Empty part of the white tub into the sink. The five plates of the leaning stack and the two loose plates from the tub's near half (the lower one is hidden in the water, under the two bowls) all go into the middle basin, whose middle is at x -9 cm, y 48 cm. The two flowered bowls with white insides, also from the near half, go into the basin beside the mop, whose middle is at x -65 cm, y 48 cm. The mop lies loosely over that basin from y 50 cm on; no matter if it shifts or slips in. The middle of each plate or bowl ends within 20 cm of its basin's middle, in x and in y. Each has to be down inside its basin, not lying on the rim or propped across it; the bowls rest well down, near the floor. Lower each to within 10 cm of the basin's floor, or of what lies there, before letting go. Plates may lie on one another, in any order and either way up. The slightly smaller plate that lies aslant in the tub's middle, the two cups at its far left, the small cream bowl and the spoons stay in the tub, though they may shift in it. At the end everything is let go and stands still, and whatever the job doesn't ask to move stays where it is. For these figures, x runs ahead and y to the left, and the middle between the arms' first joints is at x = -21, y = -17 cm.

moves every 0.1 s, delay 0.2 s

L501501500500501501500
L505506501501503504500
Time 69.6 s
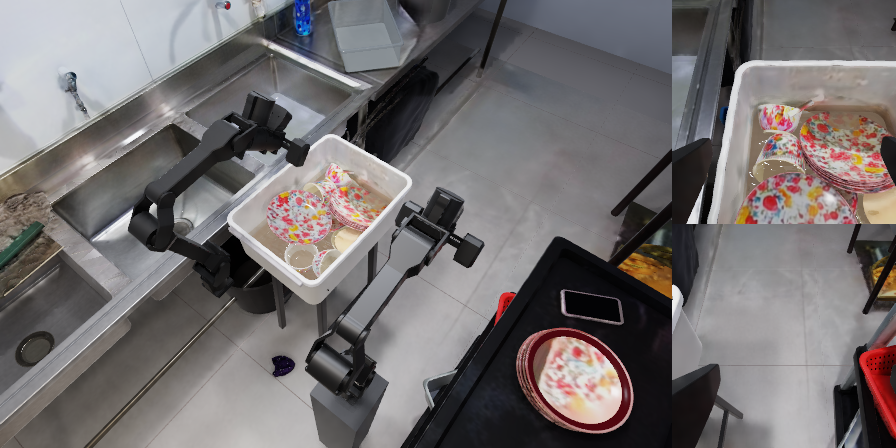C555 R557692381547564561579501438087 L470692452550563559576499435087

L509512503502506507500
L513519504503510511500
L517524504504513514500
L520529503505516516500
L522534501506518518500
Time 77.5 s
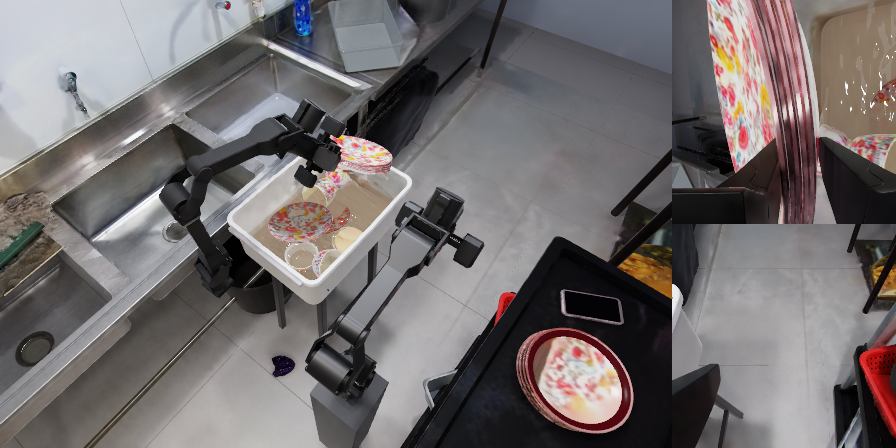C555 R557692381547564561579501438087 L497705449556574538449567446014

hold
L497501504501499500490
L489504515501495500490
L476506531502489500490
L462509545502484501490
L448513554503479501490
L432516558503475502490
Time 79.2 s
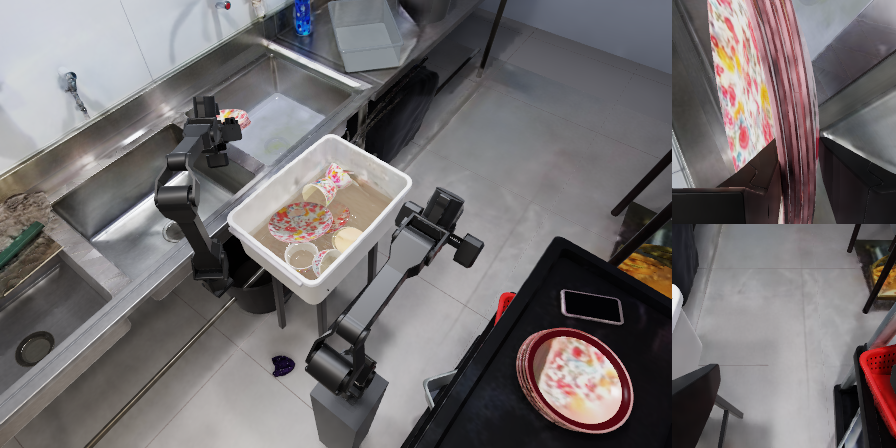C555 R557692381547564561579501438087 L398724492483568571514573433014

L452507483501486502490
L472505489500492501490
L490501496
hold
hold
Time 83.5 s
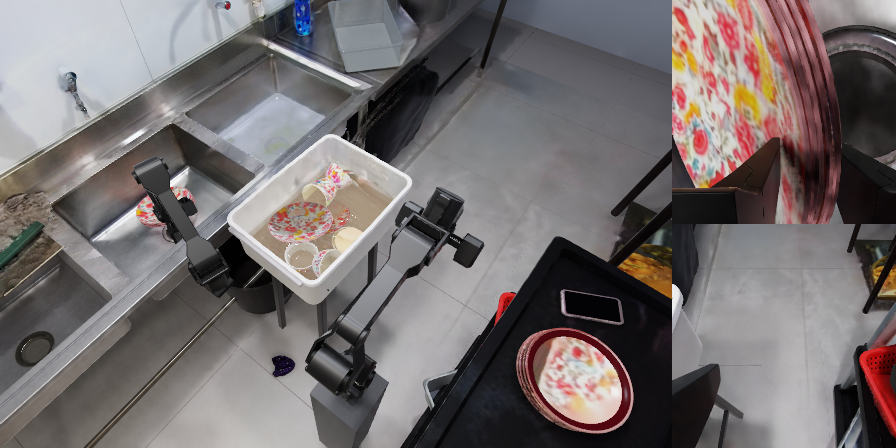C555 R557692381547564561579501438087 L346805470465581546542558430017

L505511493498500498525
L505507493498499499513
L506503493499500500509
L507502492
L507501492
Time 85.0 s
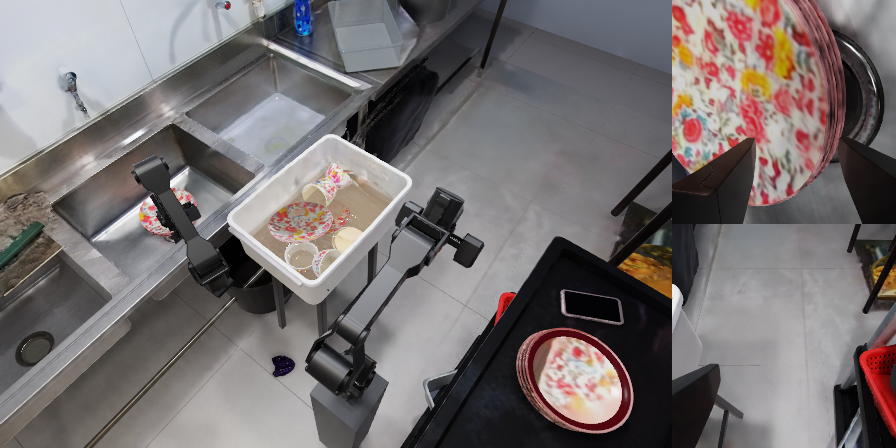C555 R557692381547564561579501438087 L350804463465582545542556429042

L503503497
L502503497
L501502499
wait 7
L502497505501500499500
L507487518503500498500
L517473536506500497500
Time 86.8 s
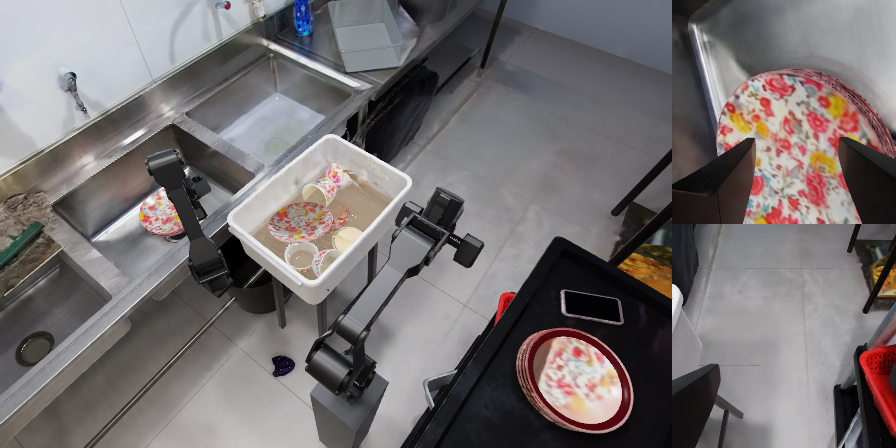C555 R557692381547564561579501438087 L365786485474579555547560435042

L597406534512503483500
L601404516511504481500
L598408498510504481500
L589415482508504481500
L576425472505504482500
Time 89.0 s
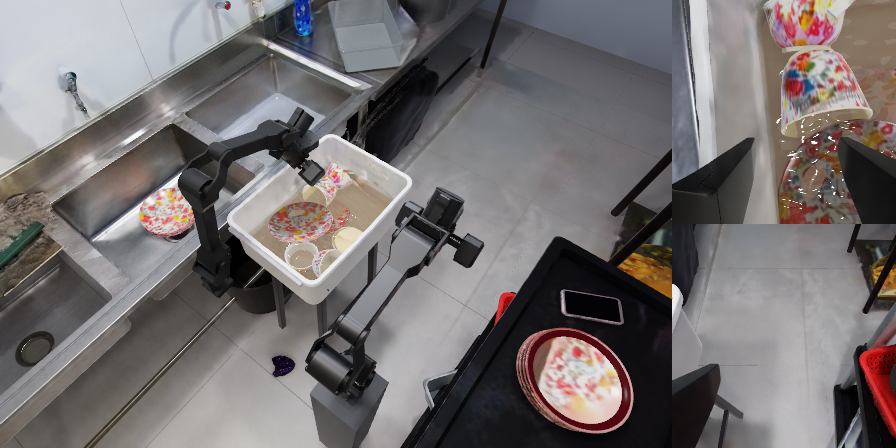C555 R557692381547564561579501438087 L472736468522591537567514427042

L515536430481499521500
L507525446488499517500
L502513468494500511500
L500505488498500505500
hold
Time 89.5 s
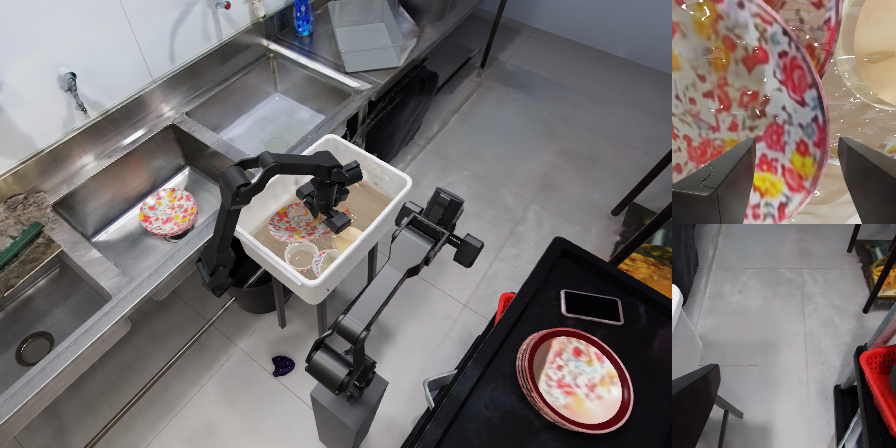C555 R557692381547564561579501438087 L484758429487599497565506424042

hold
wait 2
L499505499499500499500
L499509497499499498500
L497512495
L498511496499499498500
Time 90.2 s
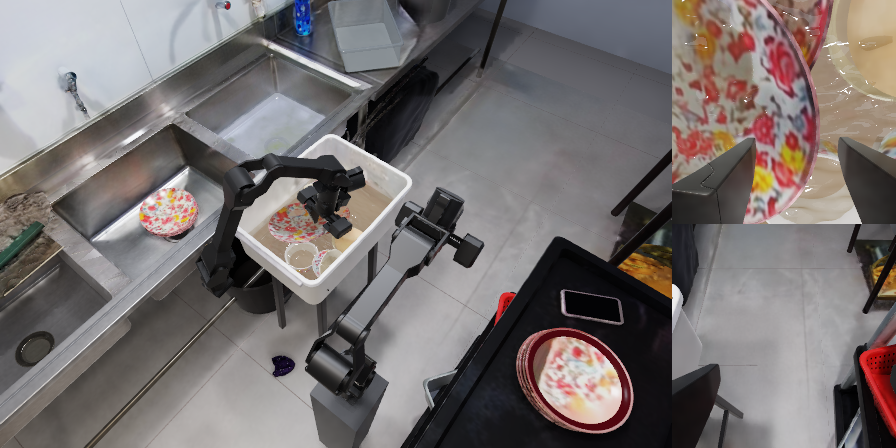C555 R557692381547564561579501438087 L483760427485599496565507424042

L498511498
L499512499
L498512499
L498513499
L497511501
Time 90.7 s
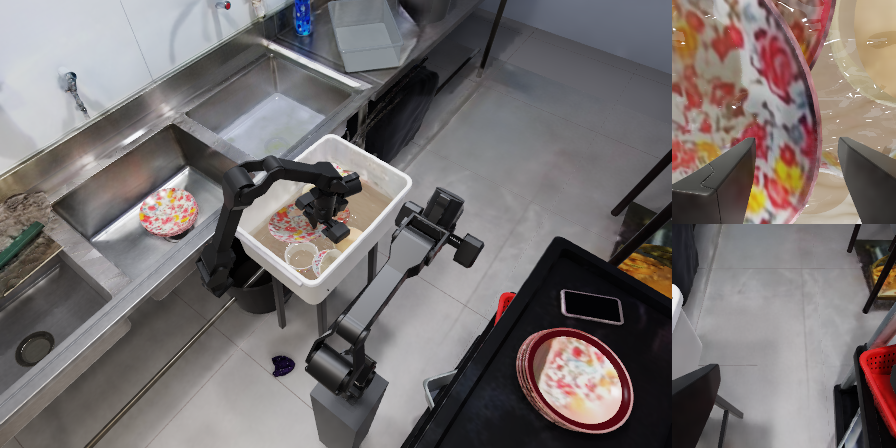C555 R557692381547564561579501438087 L483765426487599495566505425042

L496508502
L496506502
L497504501
L498503501
L499502500
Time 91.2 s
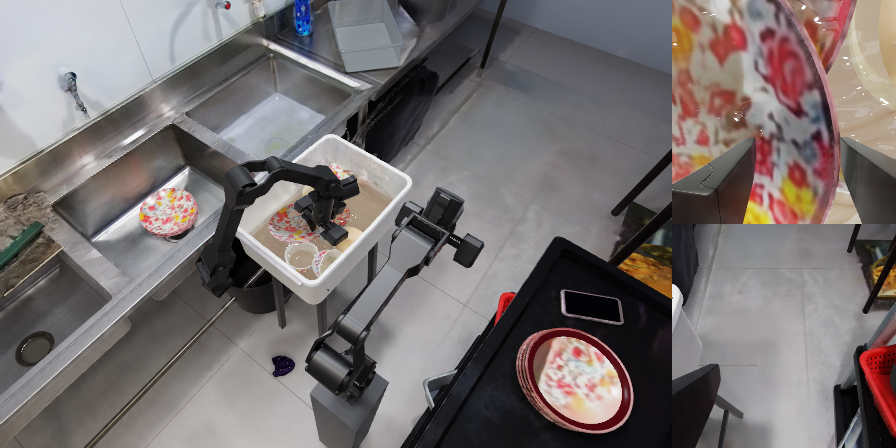C555 R557692381547564561579501438087 L481769427487599495566505425042

L499501500500500500495
L499500499500500500495
L499500500500500500490
L500500500500500500490
L500497500500500500490
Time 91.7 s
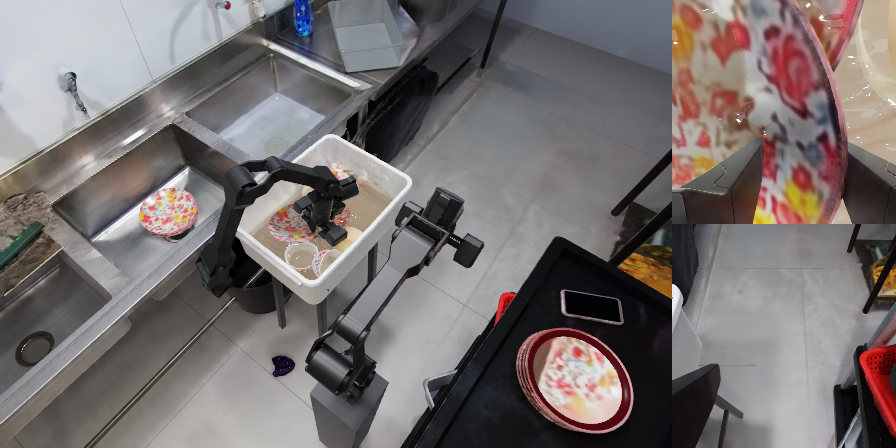C555 R557692381547564561579501438087 L481770427487599495566505425034

L499495501500500500490
L499491501500500500495
L498487501500500500490
L499486501499500500490
L498486501500500500490
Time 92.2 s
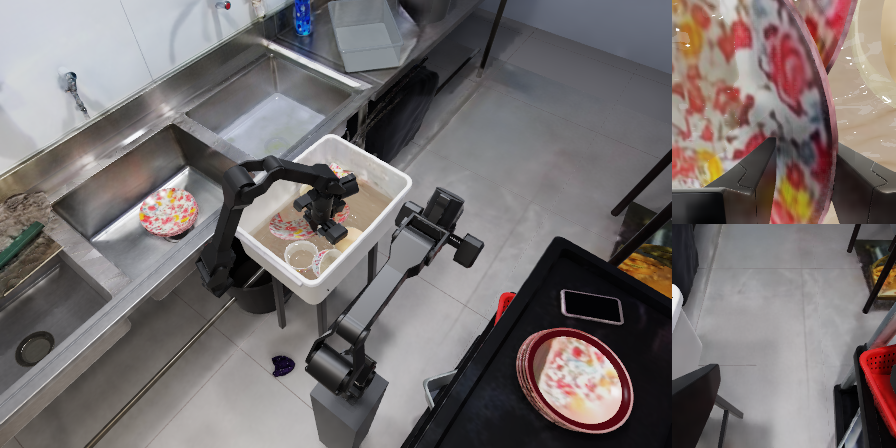C555 R557692381547564561579501438087 L481767427488599496566505425021

L500486501500500500492
L499486500499501500492
L499485501499500500493
L498486501500500500494
L499486501500500499495
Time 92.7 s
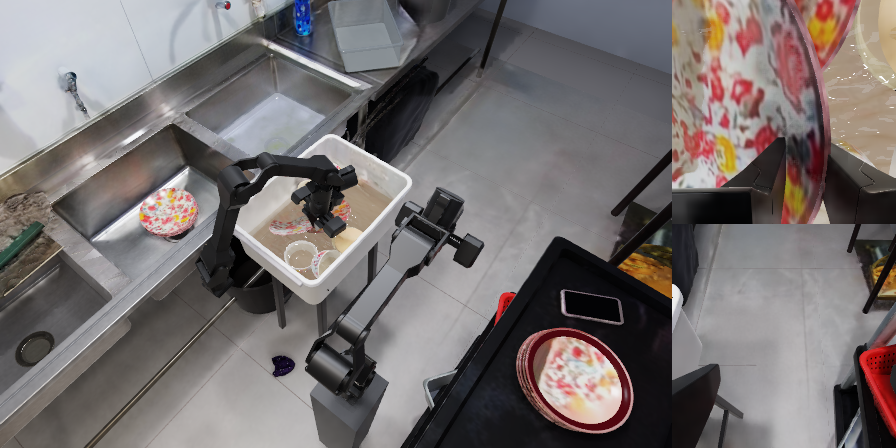C555 R557692381547564561579501438087 L479760429486599496566506425011

L498486501499500499495
L499486501499500499495
L499486501500501500505
L498486502
L497486503500500500505
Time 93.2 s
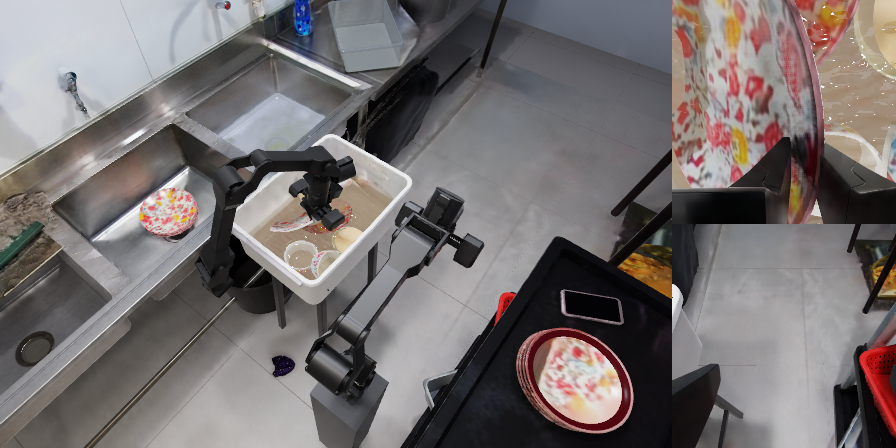C555 R557692381547564561579501438087 L479753430487599495567505426007

L497486503
L497486503
L499492501499500499505
L500498499
hold
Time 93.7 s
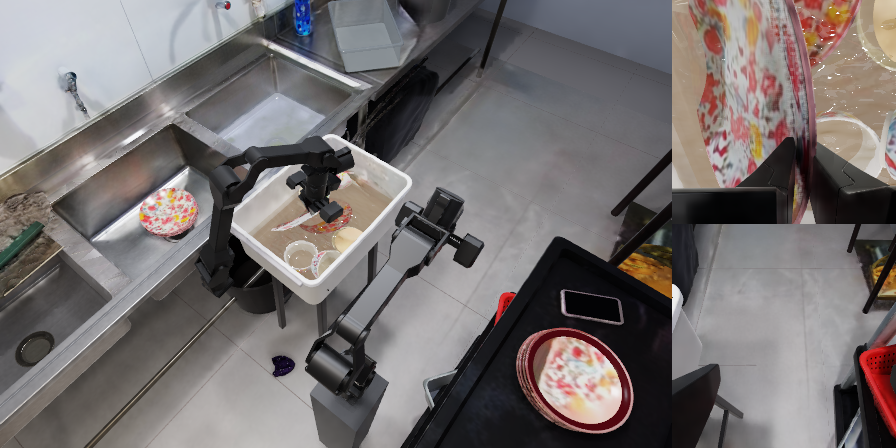C555 R557692381547564561579501438087 L477747431487599495567505426003

hold
hold
L501495501501502498500
L502480505505504493500
L502460509510507486505
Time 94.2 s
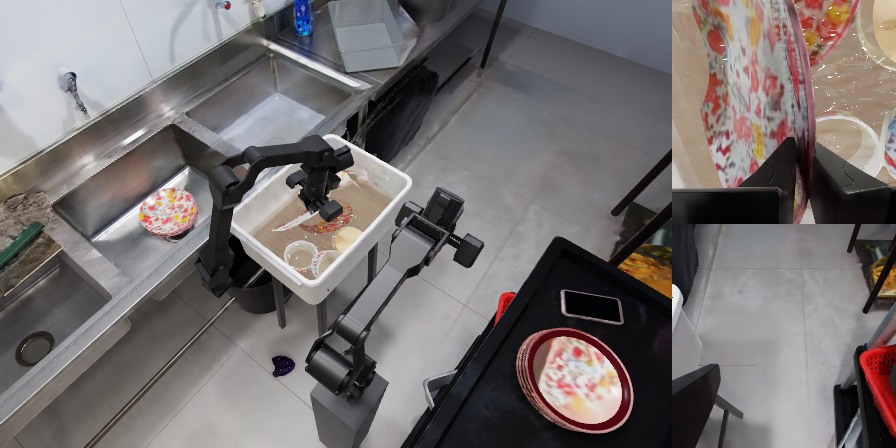C555 R557692381547564561579501438087 L477746432487599495567505426003

L500442513515510481500
L496430512519513478505
L490424508522513479500
L485425503523512481500
L483433498522510484500
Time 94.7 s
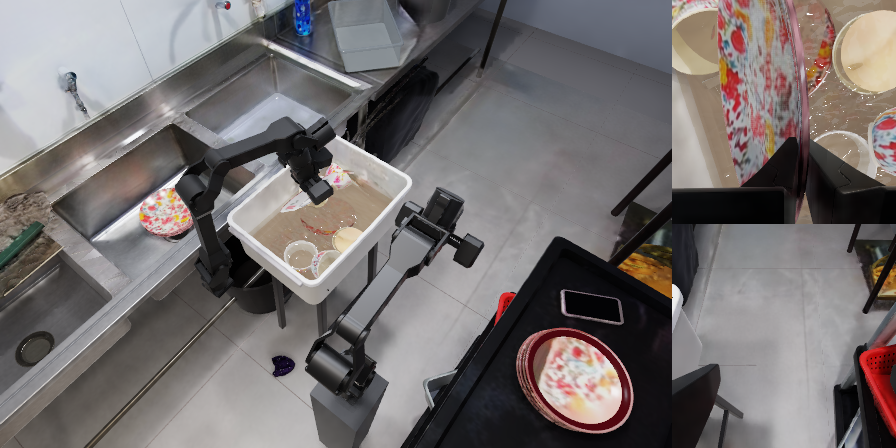C555 R557692381547564561579501438087 L478725436513598513557503418001

L483446497519508488500
L488466497512505492500
L495487498505502497500
L499497500
hold
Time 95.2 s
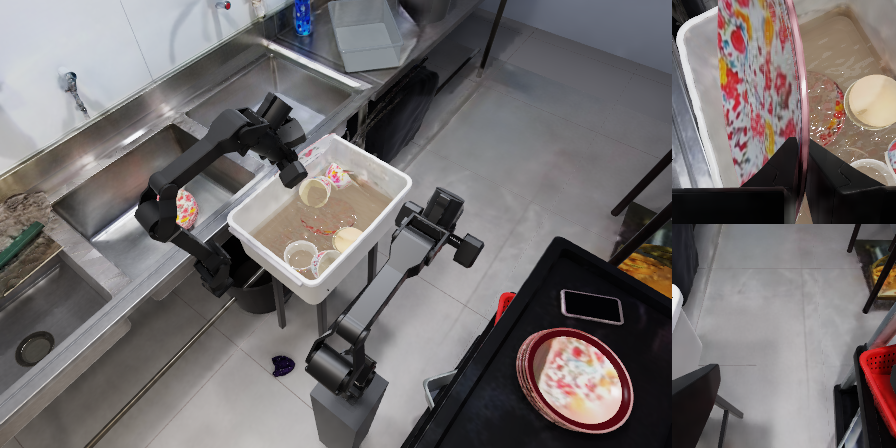C555 R557692381547564561579501438087 L471695437542582538545518413001

hold
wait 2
L499501503
L496505513502498501500
L490509527505496502500
L482514541507495505500
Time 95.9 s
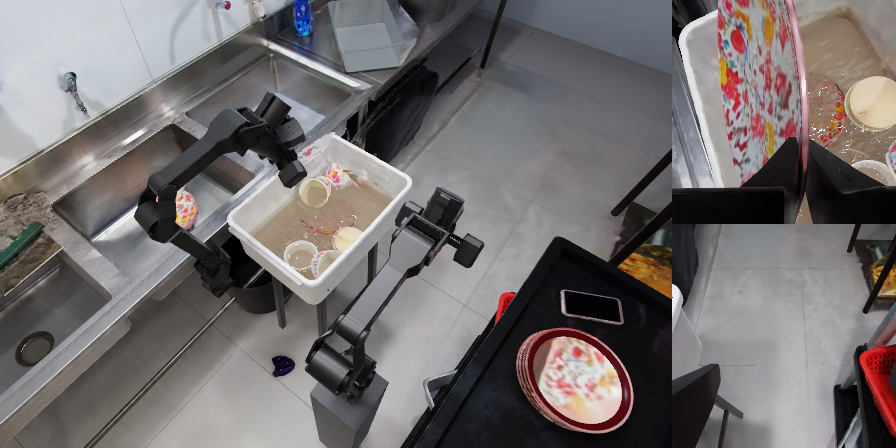C555 R557692381547564561579501438087 L470695438542582539546519413001

L473517551508494507500
L462521557509493508500
L450525560509492510500
L437527559509491512500
L426529554509490513500
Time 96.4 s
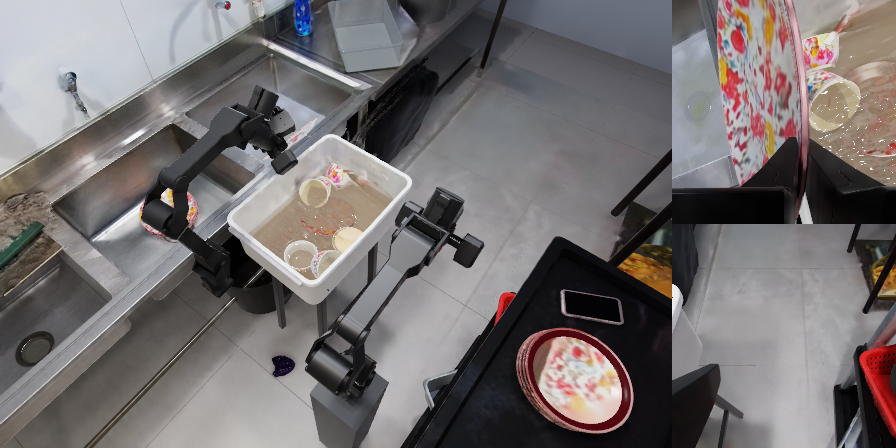C555 R557692381547564561579501438087 L457704461529580553551534421001

L418530546508490514500
L412530536506490515500
L409529526504489516500
L411528514503490516500
L418524504502491514500
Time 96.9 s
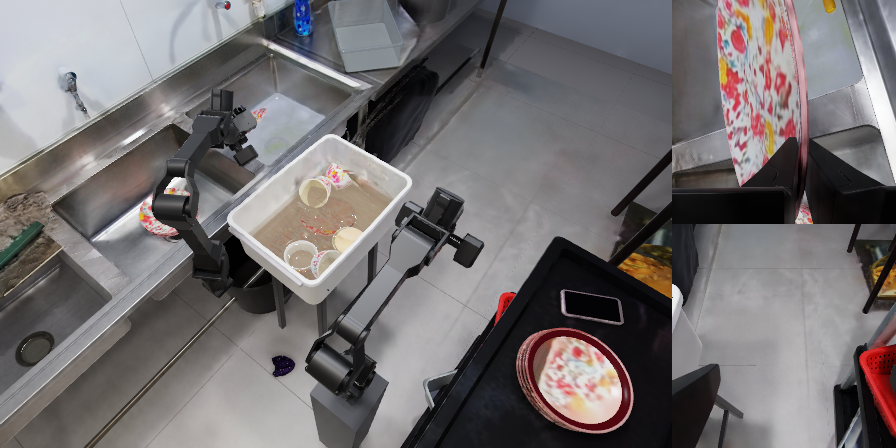C555 R557692381547564561579501438087 L418719485501575566553556436001

L428521497500492512500
L441518493499493510500
L457513493499495508500
L475508495500497505500
L490502498
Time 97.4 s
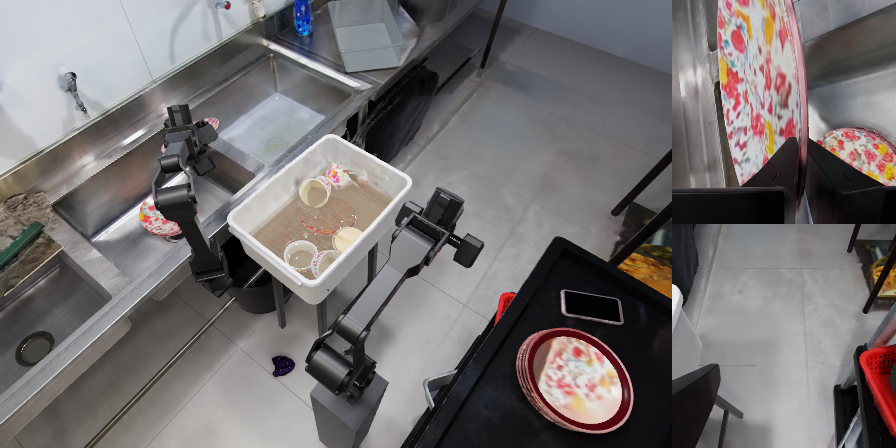C555 R557692381547564561579501438087 L382730486476572566548567444001

L498501499
hold
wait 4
L495506501499500500500
L481525502496500502500
L464553499493499504500
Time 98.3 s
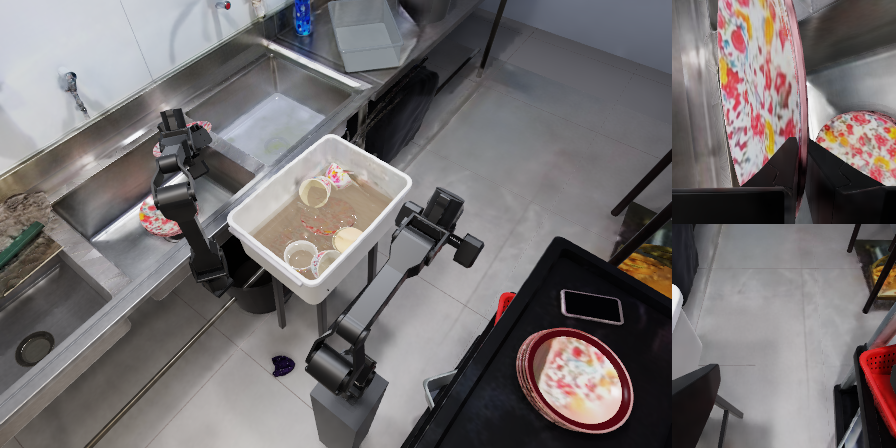C555 R557692381547564561579501438087 L377732486473571565547569445001

L452575492490499505500
L448587480488499505500
L452588471488500504500
L461581464489500503500
L473564466491500502500
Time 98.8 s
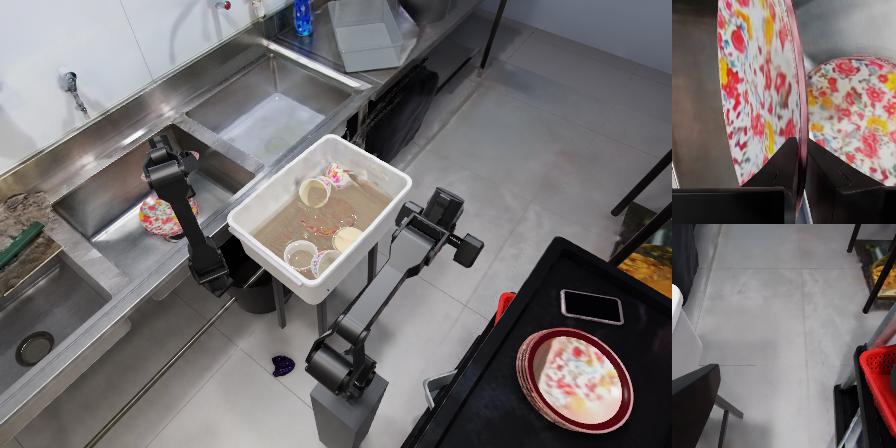C555 R557692381547564561579501438087 L357763481467577554543563436001

L485540476494500501500
L495516491
L499503498
hold
hold
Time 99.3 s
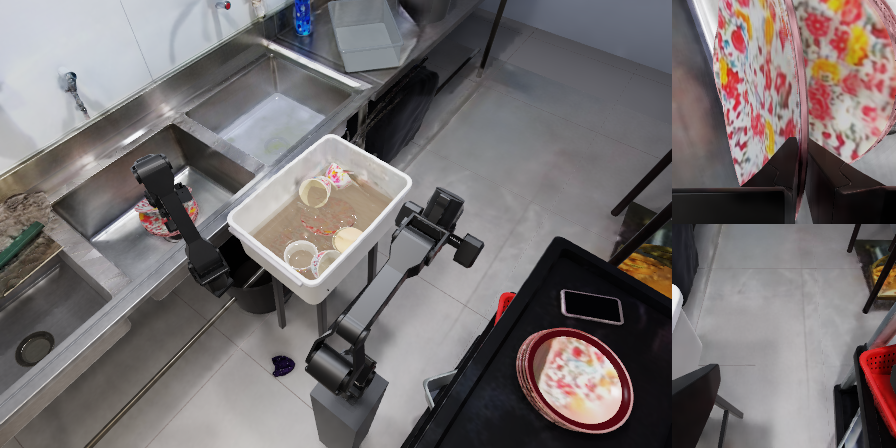C555 R557692381547564561579501438087 L347785469465582545541557429001

hold
L501506499500500500490
L502512498
L503515497499500499499
L502515497499500498499
L502515497498500498499
L503515497
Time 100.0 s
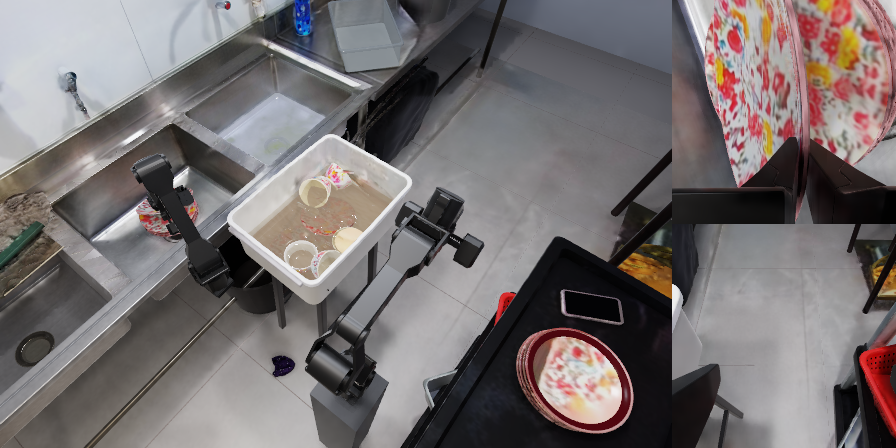C555 R557692381547564561579501438087 L348789468465582545542557429001

L502515498
L502516497498500499498
L503516496
L503516496498500498498
L503511497
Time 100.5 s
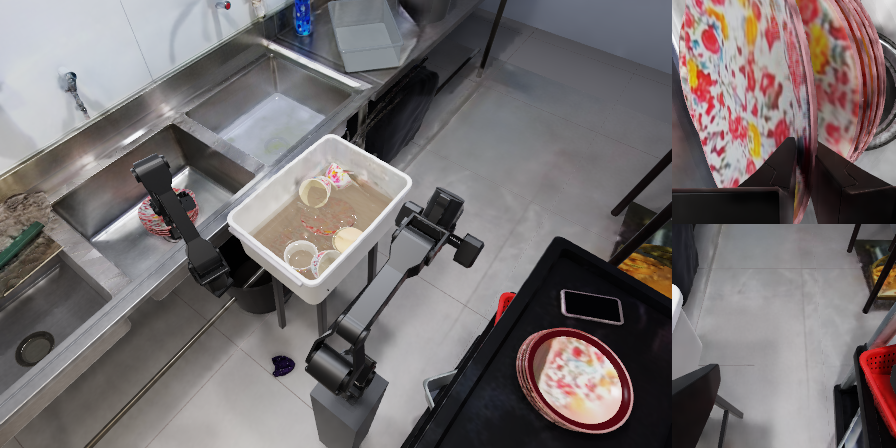C555 R557692381547564561579501438087 L348796467466583544543555428003

L502510498
L502512497
L503512497498500499496
L503509498498500499515
L502507498499500499515
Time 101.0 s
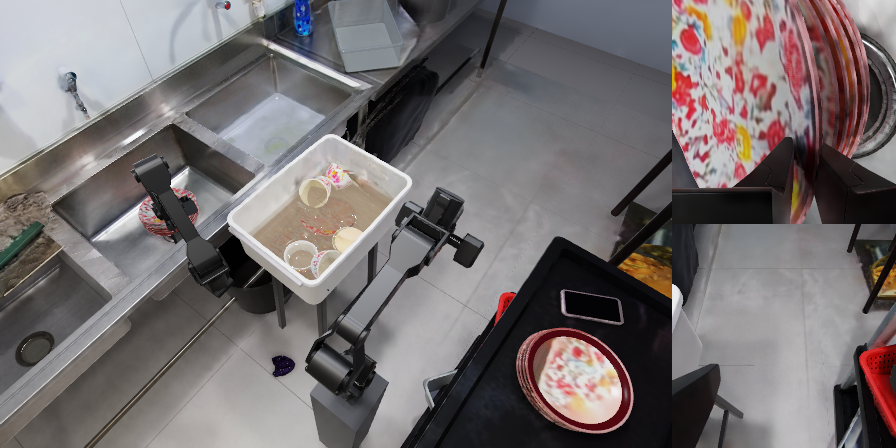C555 R557692381547564561579501438087 L349801466467584543543554428005

L504506496499500499533
L503503496500500500516
L504502495500500500509
L505500495
L505500494
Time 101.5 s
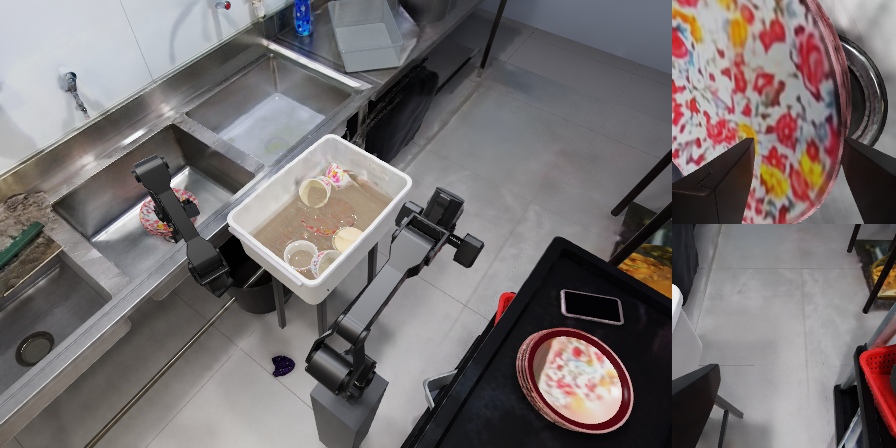C555 R557692381547564561579501438087 L350803465468585542544552427043

L503499495
L505497494
L507495492
L507492491
L505490493
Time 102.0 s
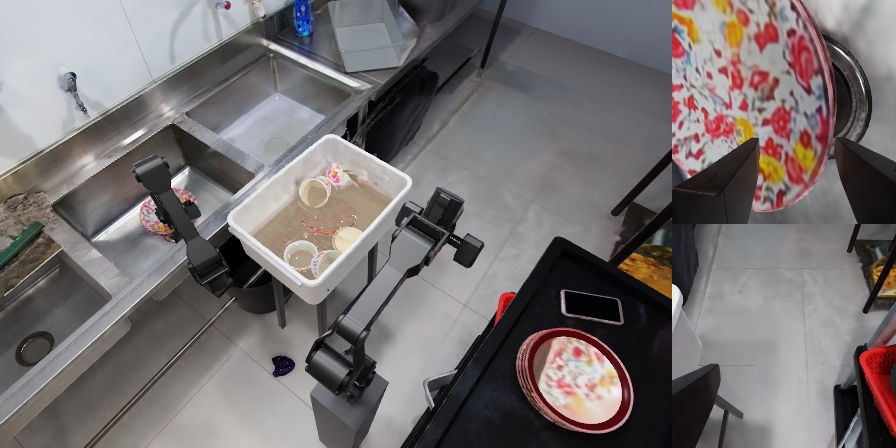C555 R557692381547564561579501438087 L352802462468585542544553427038

L503494496
L502500498
L501501499
hold
hold
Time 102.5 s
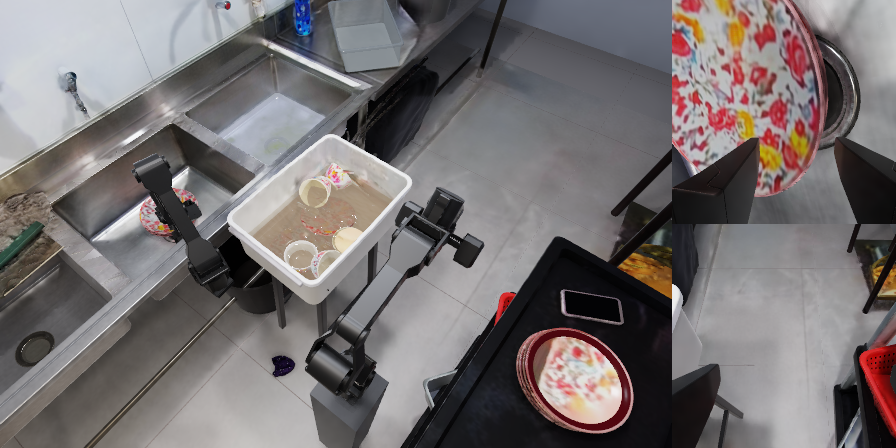C555 R557692381547564561579501438087 L354799460468585542544553427038

L501501499
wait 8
L502497505
L507490518502503500500
L516476538506506499500
L528462555509509498500
L543448567510512497500
L561434572512515496500
L580421570513516495500
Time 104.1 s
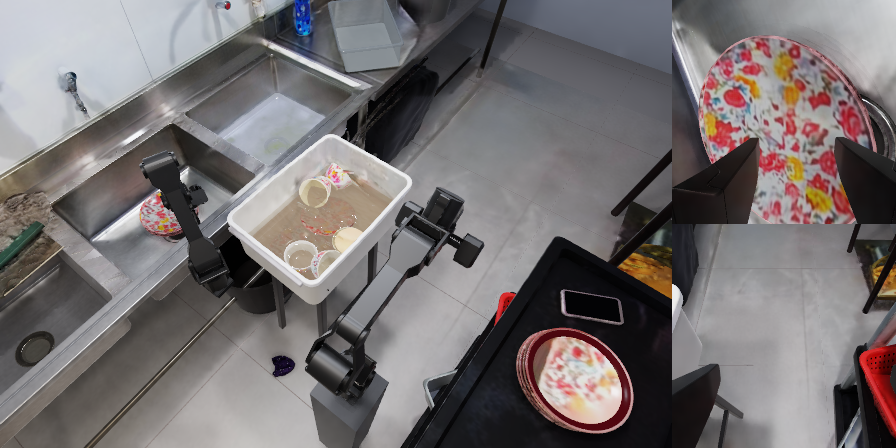C555 R557692381547564561579501438087 L362788476474582551538557428038

L598409561514518493500
L613399544513519490500
L624392522512521488500
L627389497511522486500
L621391472510522486500
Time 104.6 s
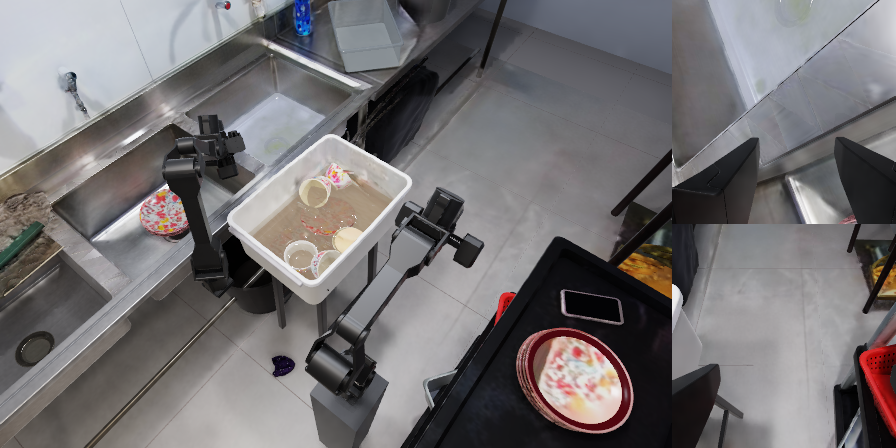C555 R557692381547564561579501438087 L409745505502570572525569432038

L610396450508521485500
L592405435505520485500
L572415427503519486500
L552430427502516488500
L535444435501513490500
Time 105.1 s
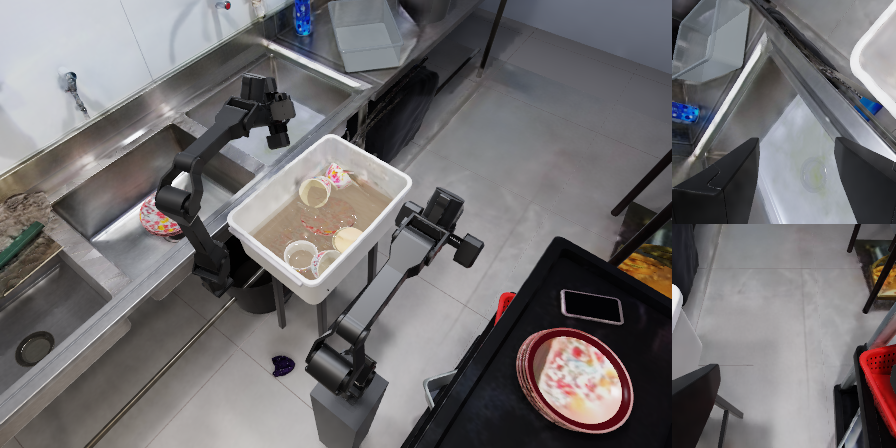C555 R557692381547564561579501438087 L464694485545554571518573434038

L522461450501510493500
L510477470501506496500
L504492488500503498500
L500498498
hold
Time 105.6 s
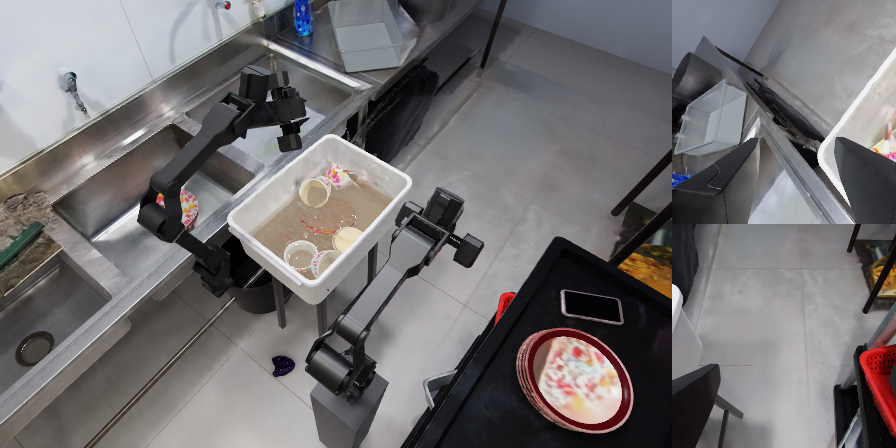C555 R557692381547564561579501438087 L478672460564545562516572432038

hold
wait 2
L506526502491500503500
L514591501470498509500
L513665485445494518500
L505622484459495514500
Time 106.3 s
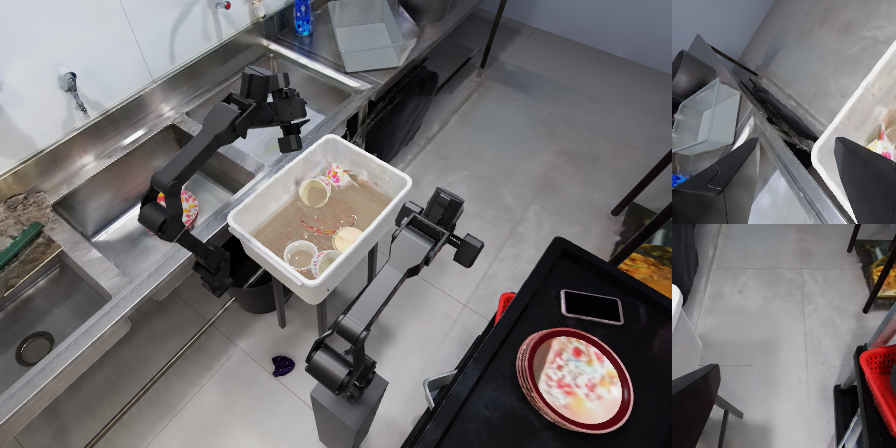C555 R557692381547564561579501438087 L478674460564547561515570430038

L487626459455490519500
L468641428444485527500
L472605440458488522500
L468568444468489520500
L474544456477491515500
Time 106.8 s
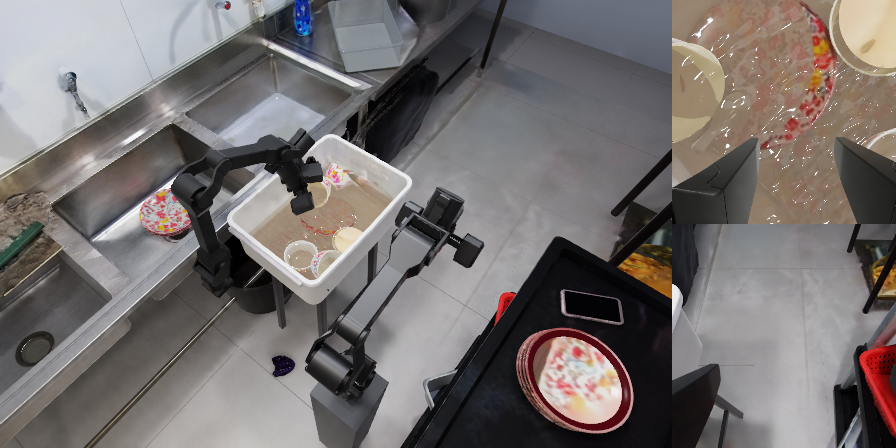C555 R557692381547564561579501438087 L473749438527596497521491403038

L481530469484494511500
L497505494497499503500
L502500502
hold
hold
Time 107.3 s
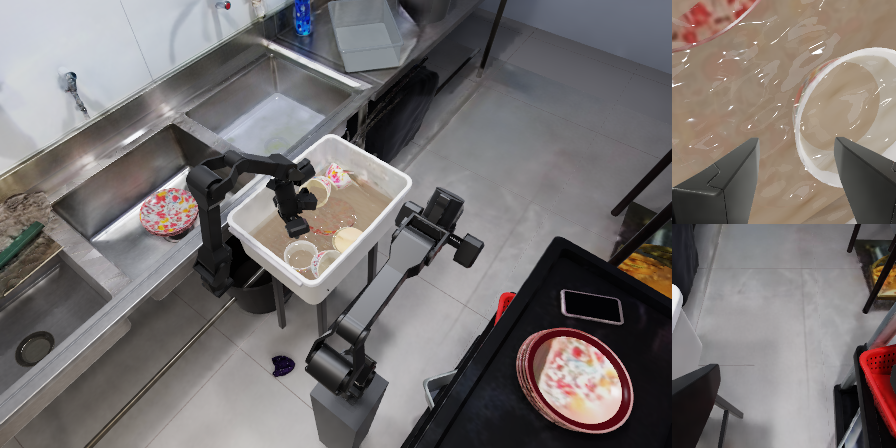C555 R557692381547564561579501438087 L464764424511596474534472410038

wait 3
L500505497
L499510495499500501500
L499514494498500502500
L500514495499500503500
L500514495
L501513496
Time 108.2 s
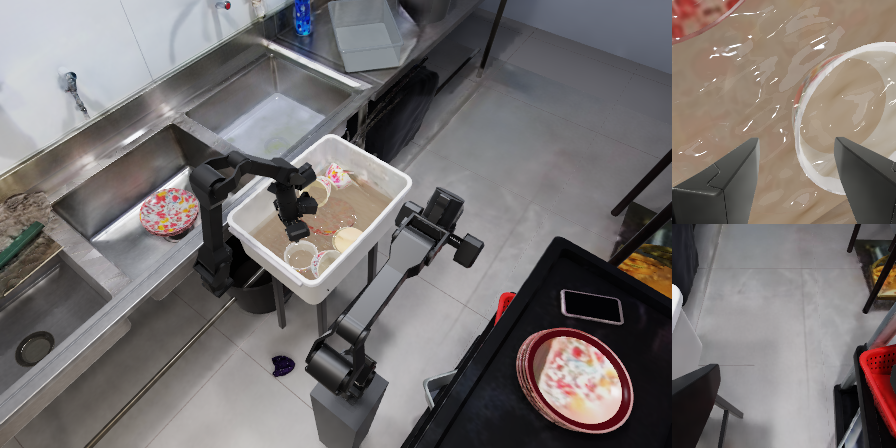C555 R557692381547564561579501438087 L464767423509596473534472410038

L501508497
L501508498
L501509498
L500509497
L500508497
